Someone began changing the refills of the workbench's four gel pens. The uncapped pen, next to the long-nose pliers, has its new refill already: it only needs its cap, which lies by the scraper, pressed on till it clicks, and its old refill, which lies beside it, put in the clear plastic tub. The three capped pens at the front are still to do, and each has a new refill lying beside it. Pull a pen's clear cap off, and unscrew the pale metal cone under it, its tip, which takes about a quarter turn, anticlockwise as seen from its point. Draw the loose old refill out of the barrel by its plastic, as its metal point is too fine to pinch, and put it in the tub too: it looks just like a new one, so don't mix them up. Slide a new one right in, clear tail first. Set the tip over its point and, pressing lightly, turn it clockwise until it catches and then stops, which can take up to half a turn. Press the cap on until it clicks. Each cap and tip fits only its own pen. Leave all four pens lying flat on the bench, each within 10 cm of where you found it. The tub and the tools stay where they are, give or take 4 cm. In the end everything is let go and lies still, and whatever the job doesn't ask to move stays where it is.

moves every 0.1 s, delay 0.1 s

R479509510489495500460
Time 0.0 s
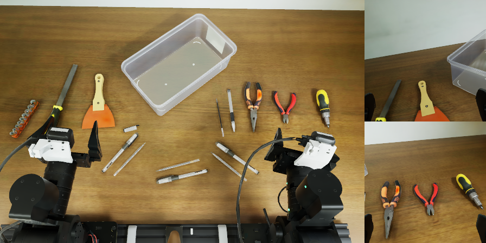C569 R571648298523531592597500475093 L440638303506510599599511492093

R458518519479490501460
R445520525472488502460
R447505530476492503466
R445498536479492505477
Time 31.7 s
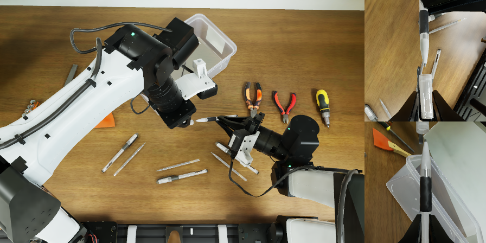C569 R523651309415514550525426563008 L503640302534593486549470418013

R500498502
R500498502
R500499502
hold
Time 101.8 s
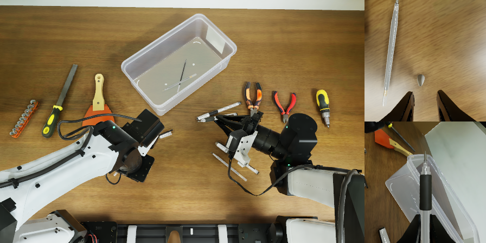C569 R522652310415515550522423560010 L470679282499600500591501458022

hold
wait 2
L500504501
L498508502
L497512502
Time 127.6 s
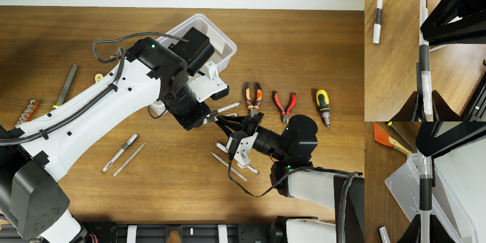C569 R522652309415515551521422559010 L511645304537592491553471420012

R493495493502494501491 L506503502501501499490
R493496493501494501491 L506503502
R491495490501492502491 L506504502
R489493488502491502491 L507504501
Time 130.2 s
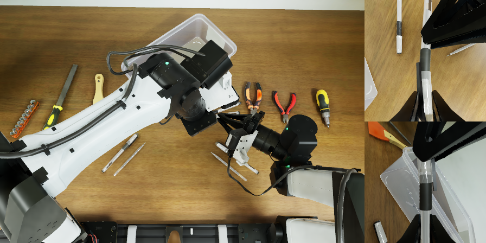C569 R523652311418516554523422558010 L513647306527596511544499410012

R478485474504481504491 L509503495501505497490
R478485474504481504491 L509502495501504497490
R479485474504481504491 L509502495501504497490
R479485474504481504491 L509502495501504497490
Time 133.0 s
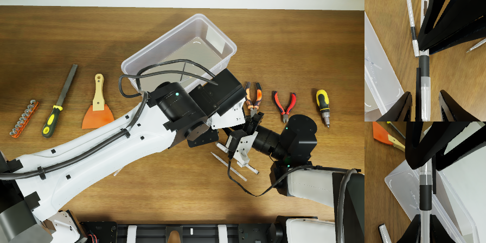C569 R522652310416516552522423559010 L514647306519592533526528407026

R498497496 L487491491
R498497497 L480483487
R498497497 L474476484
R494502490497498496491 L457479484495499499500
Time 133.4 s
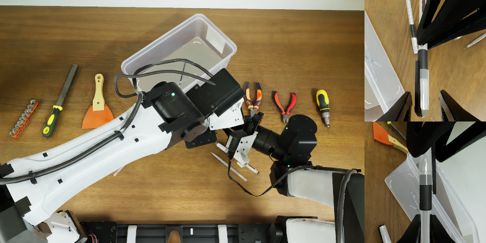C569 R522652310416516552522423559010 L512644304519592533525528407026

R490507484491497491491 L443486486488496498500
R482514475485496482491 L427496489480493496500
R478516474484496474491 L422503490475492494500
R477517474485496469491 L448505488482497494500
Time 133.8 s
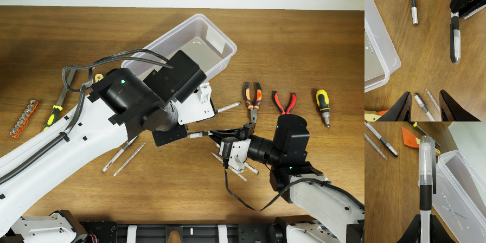C569 R517658299415536539511440579010 L493639302518596522534514407026

R479520478484497467491 L479503487490503495500
R480525478481499466491 L497501486495506496500
R480528477478500466491 L496501487497504498500
R482532477475502466491 L495502489498503499500
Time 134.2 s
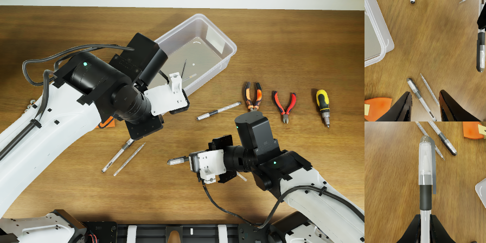C569 R507665286430570514483465592010 L485639302522597512537503407026

R484532478474502467491 L494502490498503500500
R488530487483504477491 L495501493
R491527494493504488491 L496501496
R497527498498504494491 L496501498
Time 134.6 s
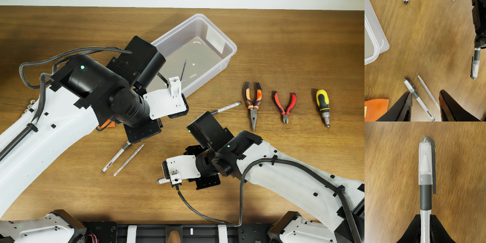C569 R501675277454588491476497597010 L485640300523597510534502406026

R500529499499502496491 L497500500
R507529494497501495491
R510526490496500494491
R509518491497500495491
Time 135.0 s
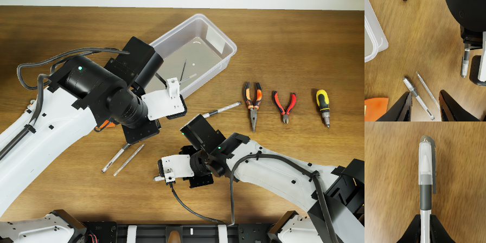C569 R499681279454588493478496598010 L484640300523597510534501406027

R508514492498500496491
R508512491498500496521
R508512491497500496521
R507511492498499496515
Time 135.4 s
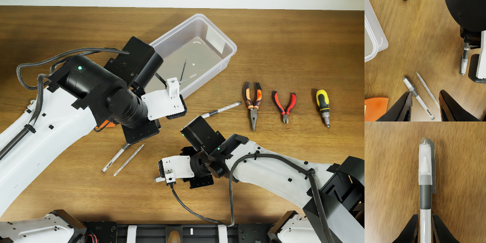C569 R499682279454589493479497598022 L484640300523597510534501406027

R507511492498499496500
R507510493498499496500
R505507496
R502503498
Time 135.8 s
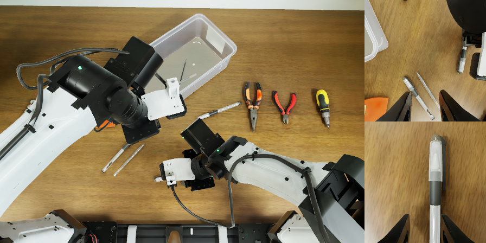C569 R501684277457590491478499598029 L484640300523597510534501406027

R501501499
R501497499
R501493499
R500482500
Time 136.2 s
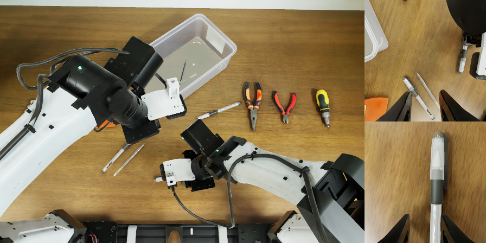C569 R501685277458590490478500598029 L484640300523597510534501406027

R498470502
R501459512504506504500
R504453521507512507500
R524463530506526506500
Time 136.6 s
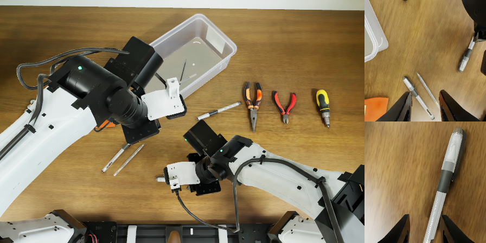C569 R505680274461591488480505598029 L484640300523597510534501406027

R543476537505537505500
R560489534502544503500
R566497528500546501500
R563498527500546501500
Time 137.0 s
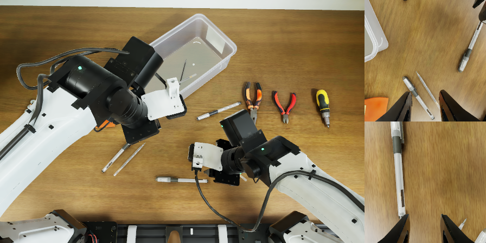C569 R520673284456589509518499598029 L484640300523597510534501406027

R561499526500546501500
R543511518500532501500
R526521511500518501500
R512516504499508501500
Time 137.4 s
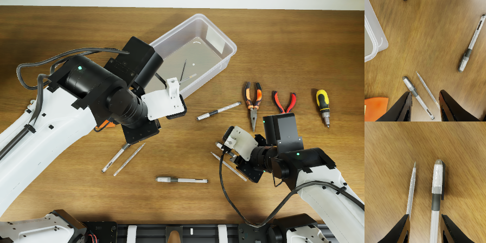C569 R537675291463589527557498582029 L484640300523597510534501406027

R507508500498504501500
R503499503501503501500
R502498504
R502498504
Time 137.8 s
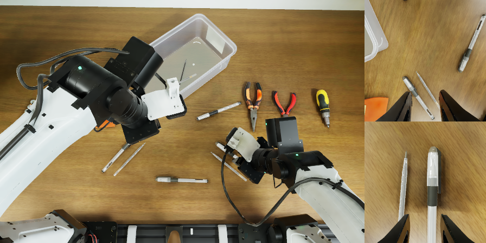C569 R539679291465590527560500580029 L484640300523597510534501406027

R502497504
R501497503
R500498502
R500498502
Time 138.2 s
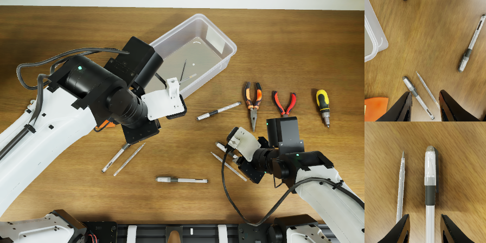C569 R540679291465589527561500579029 L484640300523597510534501406027

R500498502
R499498501
R499498501
hold
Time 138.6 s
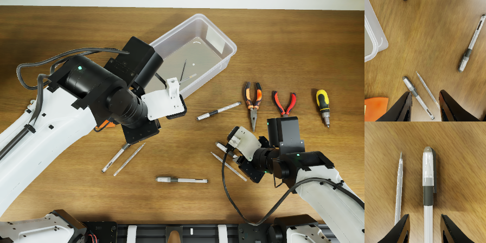C569 R540679291465589528562499579029 L484640300523597510534501406027

hold
hold
R501503501
R502507502500498500500
R502514500
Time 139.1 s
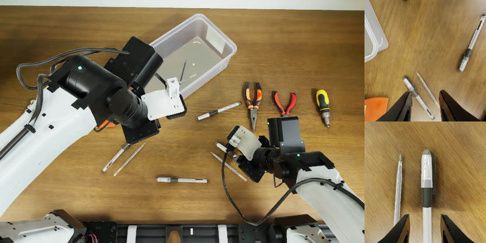C569 R540678292464588530562499579029 L484640300523597510534501406027

R502521496498497499500
R501521493498498499500
R501519493497498499500
R501514494497498499500
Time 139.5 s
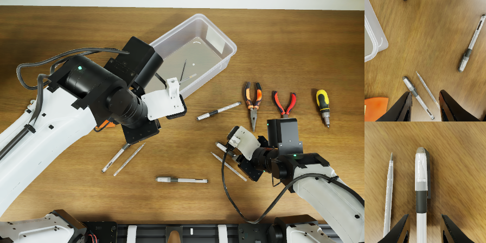C569 R540683293464588531562498578029 L484640300523597510534501406027

R501509494498498499500
R501506495
R501505496
R501504497
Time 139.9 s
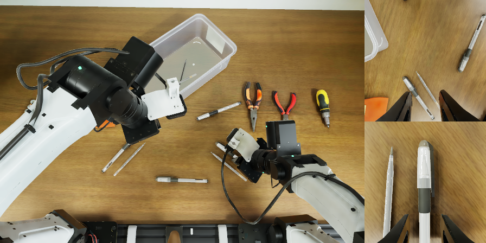C569 R540685293464588530562499578029 L484640300523597510534501406027

R501504497
R501504497
R500503498
R500502498
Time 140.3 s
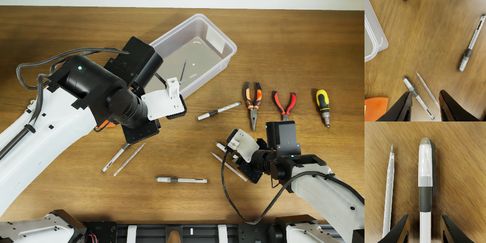C569 R540685292464589529561499579029 L484640300523597510534501406027

hold
hold
R500501499499500500470 L504499500498498499500
R500501499499500500470 L507499500496497499500
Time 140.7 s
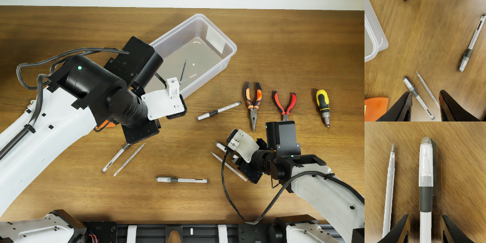C569 R540685292463588529560499580019 L484640300523597510534501406027

R501501499499500499491 L510499500495497498500
R501501500499500499491 L512501499493497497500
R501494500499500499491 L514501497492497496500
R501487500 L515501497492497496500
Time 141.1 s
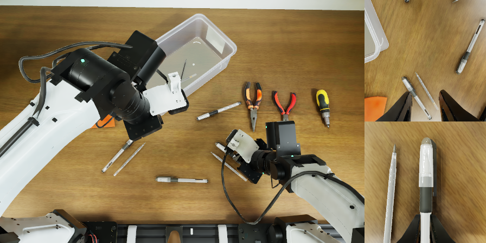C569 R540685292463588529560499580010 L485638301523597508538498408027

R500470503 L516501496492497496500
R498454510503501499491 L516500496492496496500
R491448526520494504491 L516500496491496495500
R485450534534487509491 L517500495491497495500
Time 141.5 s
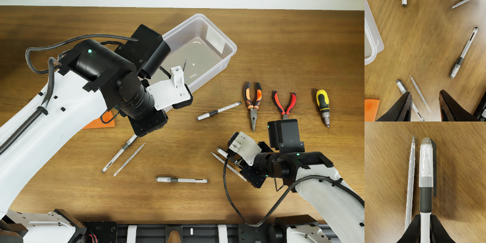C569 R540680288463590524560503580010 L488638302525597503543492410027

R479458530539480512491 L518501494491498495500
R476467519537477512491 L518501495491498496500
R475472512535475512491 L518501494491498496500
R474471511535474512491 L518501494491497495500
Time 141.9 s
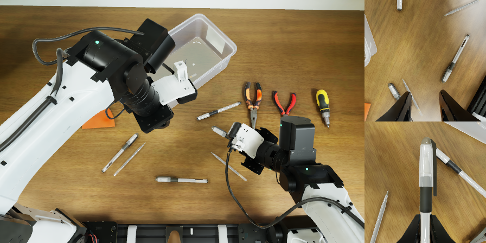C569 R535667301449568552547472583010 L491637302528596498546485413027

R473470511536473513491 L517501494491497495500
R472473508534473513491 L517501494491497495500
R472477505531473512491 L518502495492498496500
R472478503530473512491 L519503495492499496500
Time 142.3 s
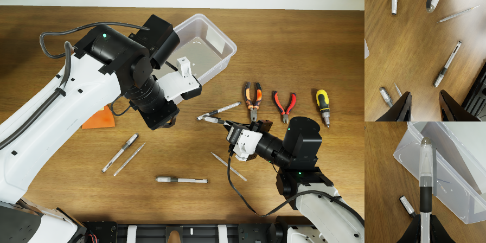C569 R528655309428533562532437571010 L494637302531595494549478416027

R481489498517481508491 L523506497494500497500
R489501492501488505491 L526509498495500498500
R495499493498494503491 L527512499496501498500
R498497498499497502491 L527513501496501498500
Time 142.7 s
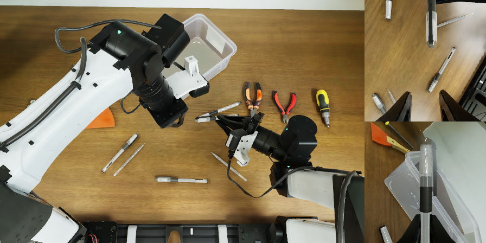C569 R522652310416515552524425561010 L499638302531594490551474418027

R499498500 L521510501497501498500
R500498501 L515506498498501498500
R500498502 L511503497
R501498502 L510502497499501497500
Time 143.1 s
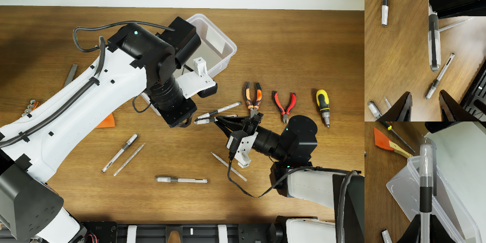C569 R522651309415514550523425562010 L503641303531594489551473418027

R501499502 L509502496499501498500
R500498502 L508502496499502498500
R500497502 L506502496
R500497502 L504502498
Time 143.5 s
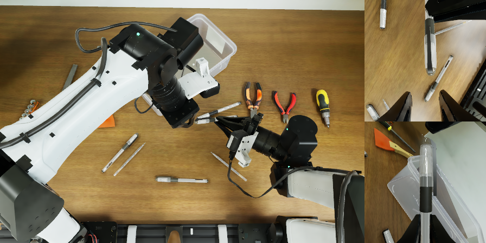C569 R522652309415515550524426563010 L504640303532594489551473418027

R500497502 L502503498
R500497503 L501503499
R500497502 L500502499
R500497502 L499502499
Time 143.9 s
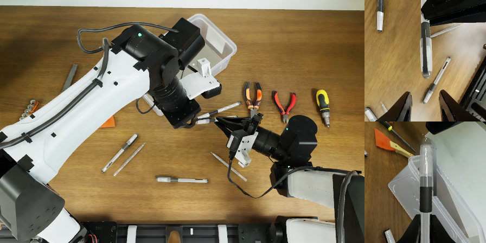C569 R522652309415515550524427563010 L505640303533594488550472418027

R500497502 L499502499
R500497502
R500498502
hold
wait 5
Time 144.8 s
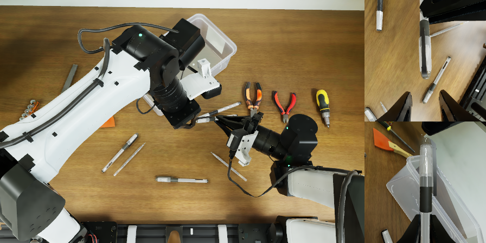C569 R522651309415515550524426563010 L505641302533594488550472418027

hold
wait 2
L507504503
L513509505
L518512507
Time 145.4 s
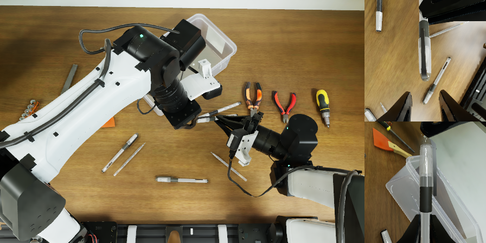C569 R522651309415514550524426563010 L506642303533594488549472417027

L518511508
L515505509
L513499511501497499500
L509494510502496499474
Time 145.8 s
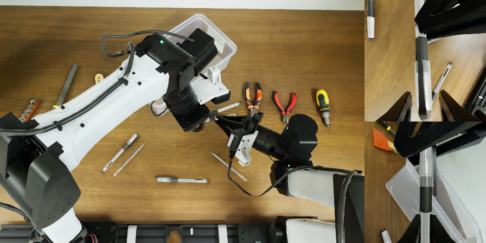C569 R522651309415514550524426563010 L510648303531594485548471417027

L507493508502496498474
L505492507502497499490
L504492507502497499490
L504492506502498499490
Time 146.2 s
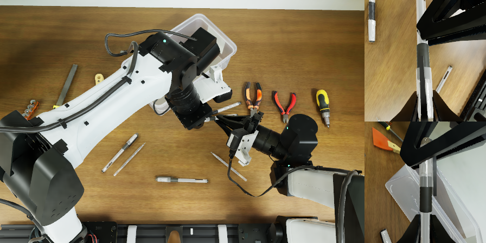C569 R522651310415514551524426562010 L511648304531594485549471418011

L504492506502498498490
R499501498 L504493505
R499502497 L501493503
R499502497 L498492501
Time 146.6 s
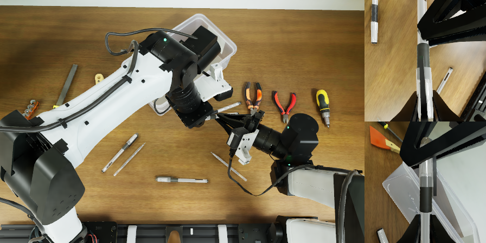C569 R522650310415514552525425561010 L512647304532594486550471418011

R499503496 L492489498
R499502496 L486485496
R499502496 L477479492
R499502497 L469473487
R500504498 L469496489511502492490
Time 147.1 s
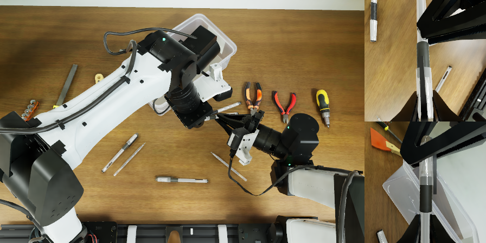C569 R522650310415513550524425561010 L510646303531594486550471418011

R501504499 L476523492520503486490
R501504499 L482555489523506484490
R500503499 L482575485523507485490
L483582483522507486490
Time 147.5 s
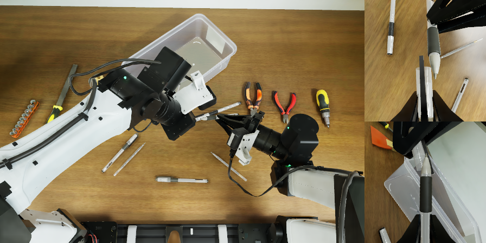C569 R522651310415515551525426562010 L507652305552585511543485411011

L481581481522507487490
L482562483512505494490
L481554482501504502490
L485544486497502504490
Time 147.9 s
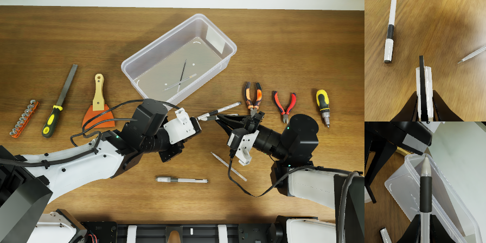C569 R522651310415515551525426562010 L505676302566570527537500407011

L488537490498501503490
L487527490497501503490
L487520489497501503490
L488511491498501502490
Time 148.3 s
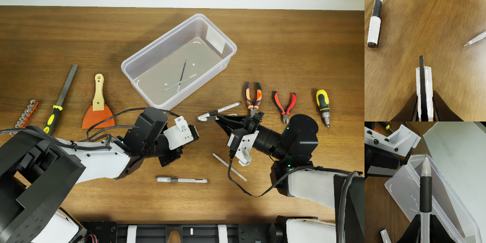C569 R522651310415514551525426562010 L505682302566570526537500407011

L489510492498501502490
L488510491498501503490
L488510491498501503490
L491508493
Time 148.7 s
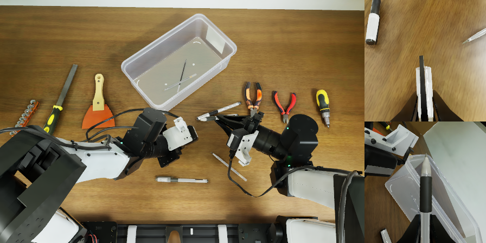C569 R522651310415514551525426562010 L504683301566571526536500407011

L494504496
L497502498
L498501498
hold
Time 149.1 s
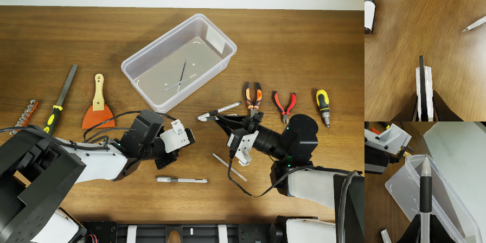C569 R522651310415514551525426562010 L502685300565572525536500407011

hold
hold
hold
L501499501500500500518
L501499501500500500518
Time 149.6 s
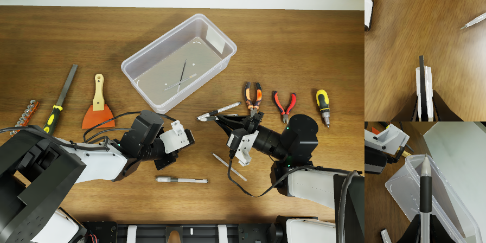C569 R522651310415514551525426562010 L502685300565572524536499407013

L501498501501500499514
L501498502
L501499502
L501499502
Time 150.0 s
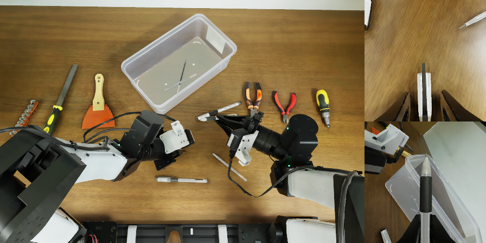C569 R522651310415514551525426562010 L502685300565572524535499406028

L501497501
L500496500
L500487501
L500479501
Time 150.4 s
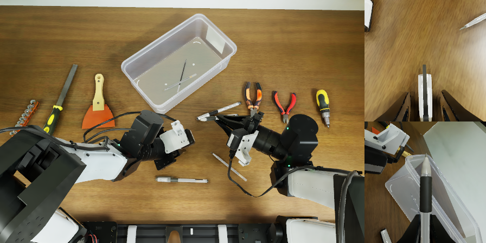C569 R522651310415514551525426562010 L502685299565572524535499406028

L502460504502499497494
L505445508503498494494
L510427512503496487500
L512416514502493481500
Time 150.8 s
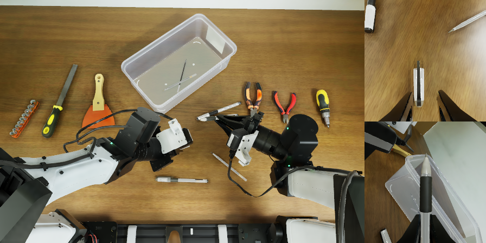C569 R522651310415514551525426562010 L500675298564573523536497407023

L511413512500492479500
L510412509498492478500
L513431508498494481500
L516449508498495484500
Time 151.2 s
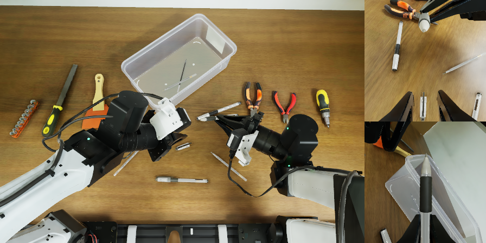C569 R522651310415514551525426562010 L503650301575559529541492409023

L518475508496496490500
L521487509497498494500
L523495510498499496500
L524502509
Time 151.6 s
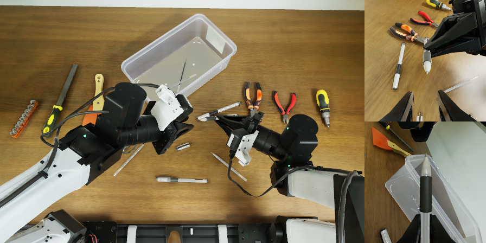C569 R522651310415514551525426562010 L507644303579553531544486411023

L518499508
L512495507
L508491507
L508490506502498499500
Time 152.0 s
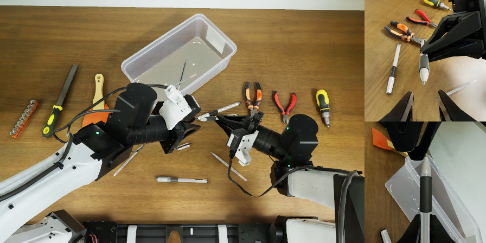C569 R522651310415514551525426562010 L510646304580553529543483411023

L507491506
L505493505
L502497503
hold
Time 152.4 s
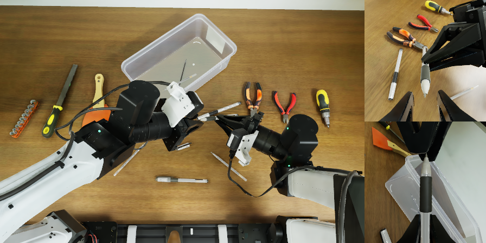C569 R522651310415514551525426562010 L512644305580552531544484412023

hold
hold
hold
L503501501
R500501500 L505503502
